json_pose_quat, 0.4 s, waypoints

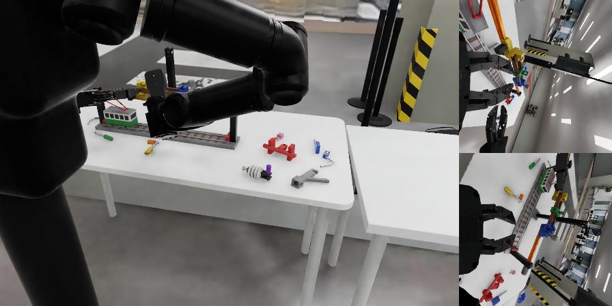R 453 -148 123, 88 9 -46, 23 -94 25, 31. L 525 49 191, 57 -82 0, -79 -55 26, 26. Camera -420 -484 559, 84 19 -50, 22 -98 1
{"right": {"position": [0.453, -0.148, 0.123], "rotation": [0.047, 0.839, 0.164, 0.516], "gripper": 0.031}, "left": {"position": [0.525, 0.049, 0.191], "rotation": [0.407, 0.663, -0.243, 0.580], "gripper": 0.026}}

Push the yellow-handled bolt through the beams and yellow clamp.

{"right": {"position": [0.417, -0.051, 0.058], "rotation": [0.015, 0.864, 0.029, 0.502], "gripper": 0.032}, "left": {"position": [0.530, 0.056, 0.204], "rotation": [0.296, 0.605, -0.500, 0.544]}}
